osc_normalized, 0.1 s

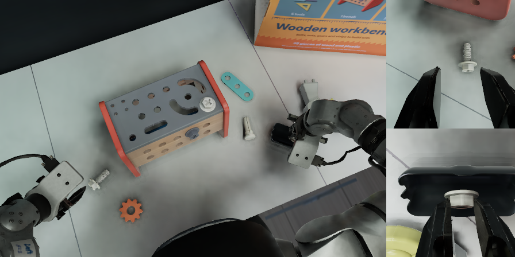R 200 -302 34, 6 -5 -100, 66 75 0, 21. L 264 208 123, 40 -40 -83, -88 -42 -22, 38. Camera 103 10 739, 28 -11 -95, -36 -93 0

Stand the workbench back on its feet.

[0.000, 0.000, 0.000, 0.000, 0.000, 0.000, 0.10, 0.000, -0.002, 0.002, 0.000, 0.000, 0.000, 0.06]
